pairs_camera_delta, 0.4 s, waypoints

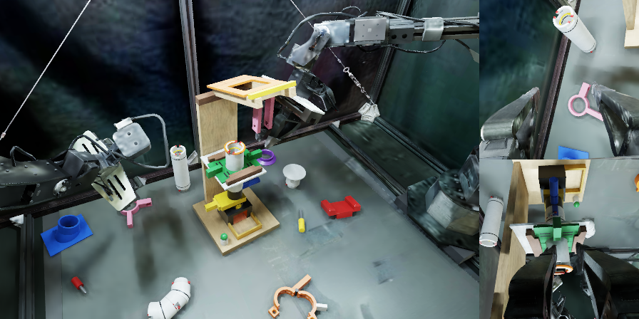R 49 -40 660, -42 82 38, 52 56 -64, 20. L -222 19 680, 24 -4 97, 60 79 -12, 60. Camera 633, 1 -74 -67

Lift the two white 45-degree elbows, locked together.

R: position x=-2 y=-9 z=+2 rotation rx=+0.3 ry=+0.3 rz=+1.3 grip=+1 | L: position x=+7 y=+53 z=-16 rotation rx=+3.1 ry=+9.7 rz=+8.0 grip=+1
